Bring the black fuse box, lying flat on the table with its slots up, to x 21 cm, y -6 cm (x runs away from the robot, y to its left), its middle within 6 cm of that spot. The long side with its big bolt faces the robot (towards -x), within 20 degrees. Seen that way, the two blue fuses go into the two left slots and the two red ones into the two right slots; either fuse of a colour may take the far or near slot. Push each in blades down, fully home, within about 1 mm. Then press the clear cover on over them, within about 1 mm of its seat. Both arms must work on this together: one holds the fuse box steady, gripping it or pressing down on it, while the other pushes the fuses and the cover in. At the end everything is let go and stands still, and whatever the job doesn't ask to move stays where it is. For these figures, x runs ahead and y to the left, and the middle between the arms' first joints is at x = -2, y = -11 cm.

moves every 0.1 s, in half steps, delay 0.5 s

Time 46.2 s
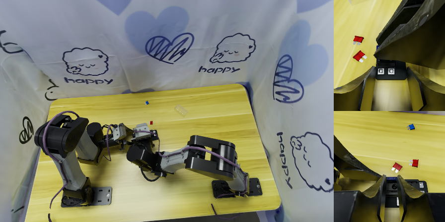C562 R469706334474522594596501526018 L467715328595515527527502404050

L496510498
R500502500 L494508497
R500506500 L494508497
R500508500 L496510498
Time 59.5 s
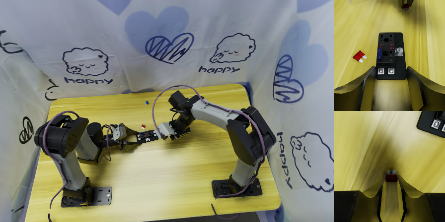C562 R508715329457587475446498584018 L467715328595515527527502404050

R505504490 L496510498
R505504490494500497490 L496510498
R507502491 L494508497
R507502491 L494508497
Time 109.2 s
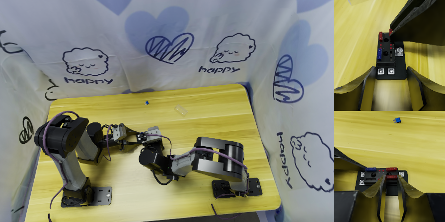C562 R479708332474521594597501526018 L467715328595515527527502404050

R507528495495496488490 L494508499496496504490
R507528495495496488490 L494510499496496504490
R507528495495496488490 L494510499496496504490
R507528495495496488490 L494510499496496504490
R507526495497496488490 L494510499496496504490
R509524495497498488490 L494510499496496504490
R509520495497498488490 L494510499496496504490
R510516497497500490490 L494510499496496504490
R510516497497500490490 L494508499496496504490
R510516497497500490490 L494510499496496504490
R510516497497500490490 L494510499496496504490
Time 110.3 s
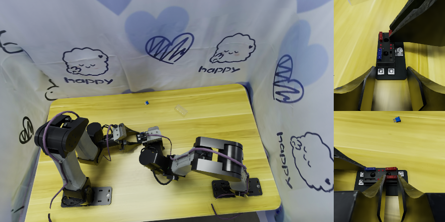C562 R480709332474522594597501526018 L467715328595515527526502404050

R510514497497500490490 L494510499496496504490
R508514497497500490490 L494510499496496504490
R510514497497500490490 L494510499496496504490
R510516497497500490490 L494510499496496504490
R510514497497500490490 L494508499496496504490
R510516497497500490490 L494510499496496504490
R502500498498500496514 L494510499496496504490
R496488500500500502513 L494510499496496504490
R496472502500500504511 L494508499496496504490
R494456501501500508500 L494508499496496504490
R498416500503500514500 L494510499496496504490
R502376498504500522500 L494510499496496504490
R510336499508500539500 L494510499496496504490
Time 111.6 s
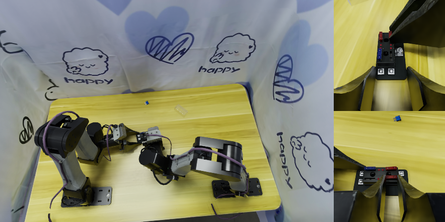C562 R480709332474522594597501526024 L467715328595515526526502404050

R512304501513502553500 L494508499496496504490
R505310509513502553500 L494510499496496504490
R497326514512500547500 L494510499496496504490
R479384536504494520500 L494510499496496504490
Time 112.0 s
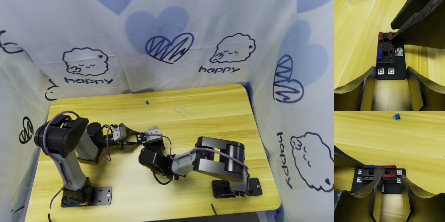C562 R481708331474525593596498527029 L467715328595515526526502404050

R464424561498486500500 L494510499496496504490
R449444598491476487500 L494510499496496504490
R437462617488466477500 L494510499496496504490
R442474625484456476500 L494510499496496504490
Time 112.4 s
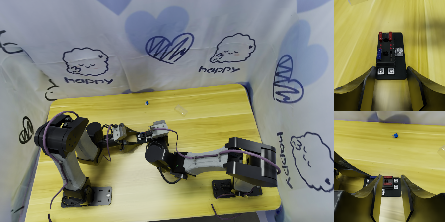C562 R484690330470520593595509529029 L467715328595515526526502404050

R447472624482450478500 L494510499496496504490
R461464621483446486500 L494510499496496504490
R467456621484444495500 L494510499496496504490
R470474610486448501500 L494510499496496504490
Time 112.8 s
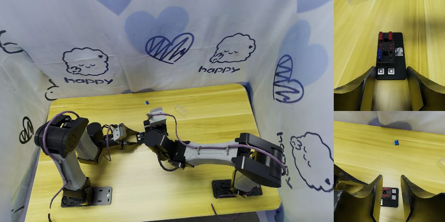C562 R482687340467528590594503534029 L467715328595515526526502404050

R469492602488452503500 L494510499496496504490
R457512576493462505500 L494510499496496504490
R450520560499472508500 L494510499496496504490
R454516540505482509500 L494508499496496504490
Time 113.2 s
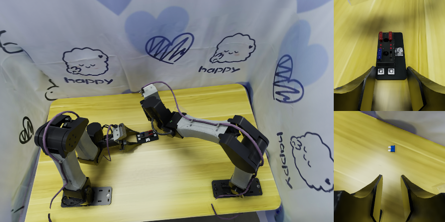C562 R480694361459551576586494550029 L467715328595515526526502404050

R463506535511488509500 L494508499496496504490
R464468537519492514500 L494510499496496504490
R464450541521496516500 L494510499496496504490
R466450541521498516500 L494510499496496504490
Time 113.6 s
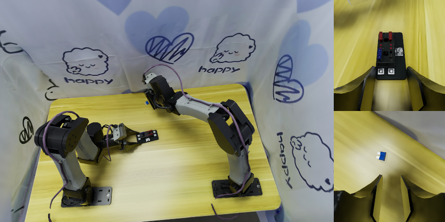C562 R481707374453567557576499564029 L467715328595515526526502404050

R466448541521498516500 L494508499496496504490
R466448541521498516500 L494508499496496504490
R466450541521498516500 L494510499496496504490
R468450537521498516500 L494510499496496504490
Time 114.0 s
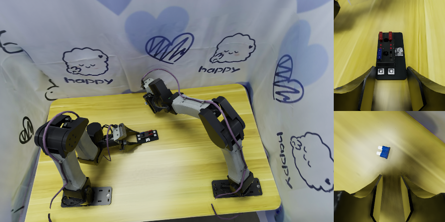C562 R480716373452572550573501569029 L467715328595515526526502404050

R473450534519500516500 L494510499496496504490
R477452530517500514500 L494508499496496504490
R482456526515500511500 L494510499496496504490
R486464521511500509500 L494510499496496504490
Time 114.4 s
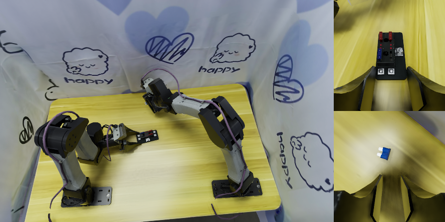C562 R479716374452572550572501569029 L467715328595515526526502404050

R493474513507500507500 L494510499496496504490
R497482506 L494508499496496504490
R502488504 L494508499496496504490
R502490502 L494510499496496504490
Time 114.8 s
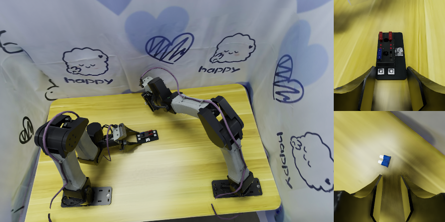C562 R477714376449568552572500570029 L467715328595515526526502404050

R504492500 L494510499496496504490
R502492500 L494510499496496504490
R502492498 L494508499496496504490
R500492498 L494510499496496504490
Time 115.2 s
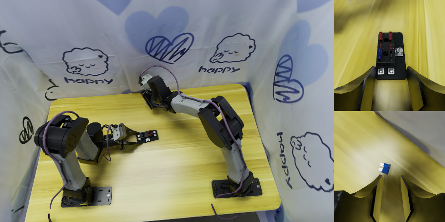C562 R475712378447565555571500570029 L467715328595515526526502404050

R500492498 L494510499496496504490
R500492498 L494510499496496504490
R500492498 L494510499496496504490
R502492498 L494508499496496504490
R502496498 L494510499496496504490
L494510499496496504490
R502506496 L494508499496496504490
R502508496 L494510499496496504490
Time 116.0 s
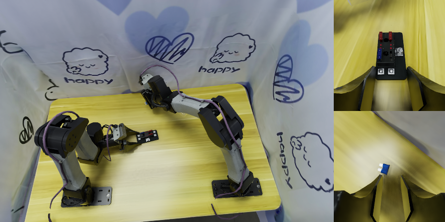C562 R476711378447564555572500570029 L467715328595515526526502404050

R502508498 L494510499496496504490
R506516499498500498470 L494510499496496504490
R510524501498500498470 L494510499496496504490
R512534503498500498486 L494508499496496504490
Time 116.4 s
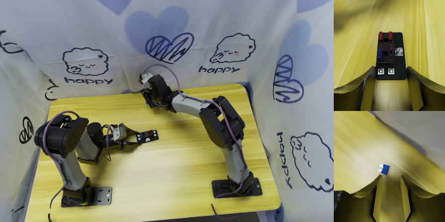C562 R475710378446563555572500570029 L467715328595515526526502404050

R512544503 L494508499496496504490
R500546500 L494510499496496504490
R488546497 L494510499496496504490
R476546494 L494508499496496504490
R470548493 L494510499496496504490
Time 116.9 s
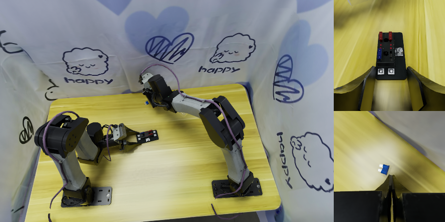C562 R476710379446564555572500570000 L467715328595515526526502404050

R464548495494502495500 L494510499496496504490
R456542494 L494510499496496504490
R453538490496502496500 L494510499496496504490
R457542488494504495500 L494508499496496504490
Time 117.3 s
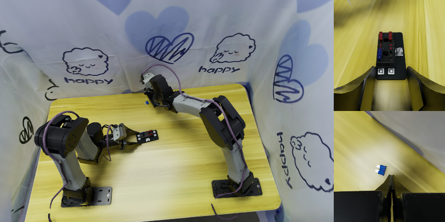C562 R476710380446562556572500570000 L467715328595515526526502404050

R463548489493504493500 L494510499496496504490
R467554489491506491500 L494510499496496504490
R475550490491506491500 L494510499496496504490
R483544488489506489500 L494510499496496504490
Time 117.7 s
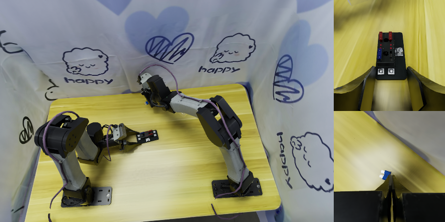C562 R472710380444561556571500571000 L467715328595515526526502404050

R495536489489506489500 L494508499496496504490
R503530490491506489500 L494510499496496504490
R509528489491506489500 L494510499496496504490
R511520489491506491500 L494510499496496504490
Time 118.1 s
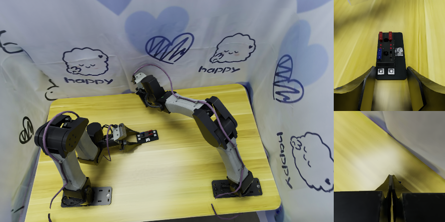C562 R466709380442559556570500571000 L467715328595515526526502404050

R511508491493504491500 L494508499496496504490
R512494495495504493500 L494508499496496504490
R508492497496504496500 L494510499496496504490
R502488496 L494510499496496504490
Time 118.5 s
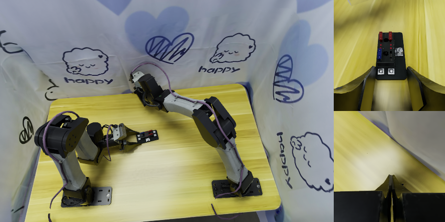C562 R465707380443560556570500571000 L467715328595515526526502404050

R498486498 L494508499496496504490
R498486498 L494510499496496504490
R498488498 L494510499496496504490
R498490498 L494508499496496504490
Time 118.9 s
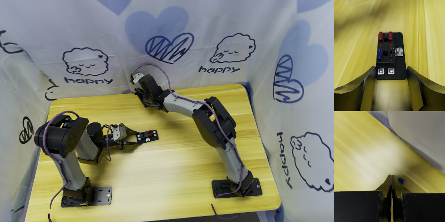C562 R466709378445564554570500571000 L467715328595515526526502404050

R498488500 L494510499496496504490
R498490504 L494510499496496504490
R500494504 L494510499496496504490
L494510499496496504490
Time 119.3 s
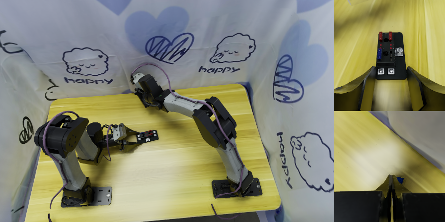C562 R466709378445564554570500571000 L467715328595515526526502404050

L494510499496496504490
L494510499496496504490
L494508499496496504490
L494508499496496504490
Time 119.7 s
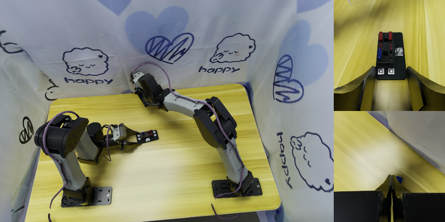C562 R466707378446564555571500570000 L467715328595515526526502404050

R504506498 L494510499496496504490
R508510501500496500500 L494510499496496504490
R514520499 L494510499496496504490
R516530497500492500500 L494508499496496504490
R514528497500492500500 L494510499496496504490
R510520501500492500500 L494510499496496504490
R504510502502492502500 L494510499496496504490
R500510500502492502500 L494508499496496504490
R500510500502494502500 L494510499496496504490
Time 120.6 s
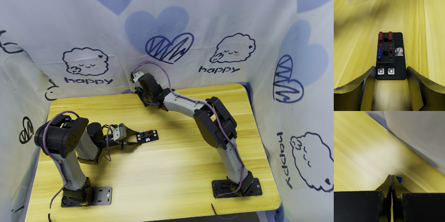C562 R467708378447564555572500570000 L467715328595515526526502404050

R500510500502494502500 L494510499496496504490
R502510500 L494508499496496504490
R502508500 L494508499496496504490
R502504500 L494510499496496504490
